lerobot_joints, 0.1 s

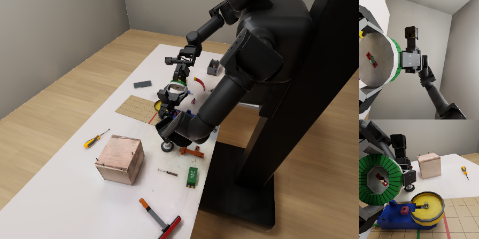R joints -58 -62 89 -109 -148 32 -10, 322 -51 232, 1 85 -53, -17 -52 -84, 96. L joints -34 27 -86 -66 67 -46 -56, 321 -59 233, -5 -96 29, -99 9 14, 96. Camera 57 743 851, 21 -65 -73, -95 -31 0
{"right_j1.pos": -58.2, "right_j2.pos": -61.5, "right_j3.pos": 89.0, "right_j4.pos": -108.8, "right_j5.pos": -147.7, "right_j6.pos": 31.6, "right_j7.pos": -10.1, "right_grip.pos": 90, "left_j1.pos": -33.5, "left_j2.pos": 27.4, "left_j3.pos": -86.4, "left_j4.pos": -65.9, "left_j5.pos": 66.8, "left_j6.pos": -46.2, "left_j7.pos": -55.7, "left_grip.pos": 90}

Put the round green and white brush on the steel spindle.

{"right_j1.pos": -58.2, "right_j2.pos": -61.5, "right_j3.pos": 89.0, "right_j4.pos": -108.8, "right_j5.pos": -147.7, "right_j6.pos": 31.5, "right_j7.pos": -10.1, "right_grip.pos": 52, "left_j1.pos": -33.5, "left_j2.pos": 27.5, "left_j3.pos": -86.4, "left_j4.pos": -65.9, "left_j5.pos": 66.8, "left_j6.pos": -46.2, "left_j7.pos": -55.7, "left_grip.pos": 56}
